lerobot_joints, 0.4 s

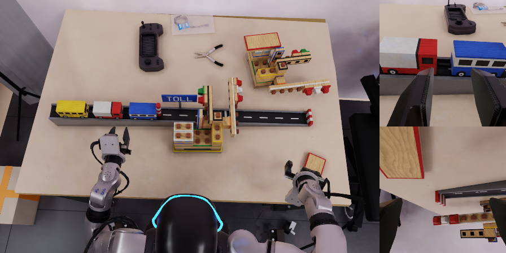R joints -90 -116 111 -12 -63 -15 13, 255 -360 86, 61 -21 -77, 33 94 1, 81. L joints -11 38 20 -36 -52 51 20, 332 234 144, 97 2 -26, 2 -100 0, 35. Camera 49 -6 985, 34 2 -94, 6 -100 0
{"right_j1.pos": -90.3, "right_j2.pos": -115.7, "right_j3.pos": 110.9, "right_j4.pos": -12.2, "right_j5.pos": -62.8, "right_j6.pos": -15.3, "right_j7.pos": 12.6, "right_grip.pos": 99, "left_j1.pos": -10.7, "left_j2.pos": 37.9, "left_j3.pos": 19.7, "left_j4.pos": -36.5, "left_j5.pos": -52.0, "left_j6.pos": 51.1, "left_j7.pos": 19.6, "left_grip.pos": 43}

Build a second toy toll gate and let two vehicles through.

{"right_j1.pos": -86.5, "right_j2.pos": -112.5, "right_j3.pos": 116.5, "right_j4.pos": -2.5, "right_j5.pos": -63.2, "right_j6.pos": -9.9, "right_j7.pos": 4.0, "right_grip.pos": 100, "left_j1.pos": -10.7, "left_j2.pos": 37.9, "left_j3.pos": 19.7, "left_j4.pos": -36.5, "left_j5.pos": -52.0, "left_j6.pos": 51.1, "left_j7.pos": 19.6, "left_grip.pos": 44}
